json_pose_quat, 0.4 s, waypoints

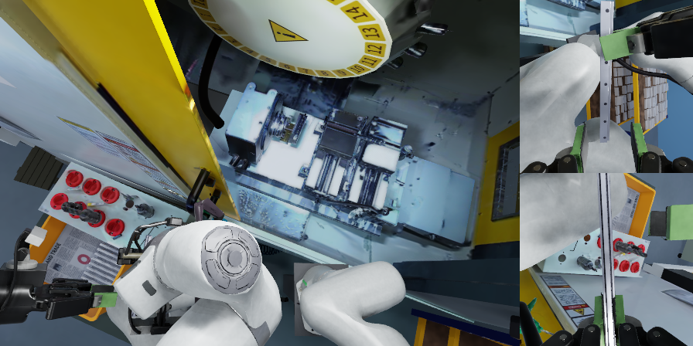R 72 222 502, 1 58 -81, -2 81 58, 11. L 2 278 514, 1 -81 -59, -21 -57 79, 43. Camera 57 -6 1084, 32 1 -95, 3 -100 0
{"right": {"position": [0.072, 0.222, 0.502], "rotation": [0.009, -0.006, 0.952, 0.306], "gripper": 0.011}, "left": {"position": [0.002, 0.278, 0.514], "rotation": [0.452, 0.886, -0.094, 0.053], "gripper": 0.043}}

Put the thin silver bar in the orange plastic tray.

{"right": {"position": [0.071, 0.223, 0.506], "rotation": [0.001, -0.005, 0.951, 0.309], "gripper": 0.000}, "left": {"position": [-0.003, 0.239, 0.486], "rotation": [0.451, 0.883, -0.113, 0.067]}}
